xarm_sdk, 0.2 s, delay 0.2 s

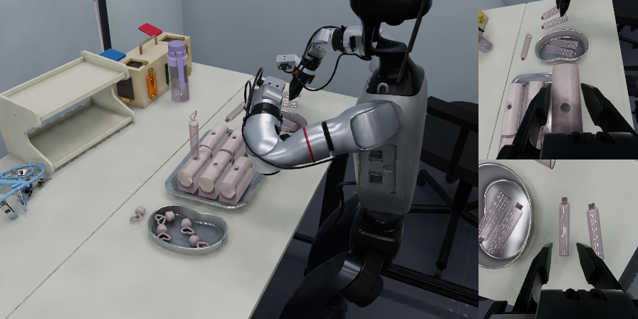R 295 -347 46, 38 12 -92, 31 -95 0, 39. L 269 -69 112, 14 -71 -69, -99 -4 -15, 46. Camera -73 907 735, 32 -75 -58, -92 -40 0
right.set_servo_cartesian([295.2, -346.6, 46.1, -179.9, -23.6, 17.8])
right.set_gripper_position(403)
left.set_servo_cartesian([268.7, -68.7, 112.0, -167.5, -44.7, -96.4])
left.set_gripper_position(480)

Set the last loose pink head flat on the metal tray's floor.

right.set_servo_cartesian([295.8, -346.8, 46.2, -180.2, -23.5, 18.1])
right.set_gripper_position(402)
left.set_servo_cartesian([280.2, -71.2, 95.4, -166.3, -44.2, -97.5])
left.set_gripper_position(324)
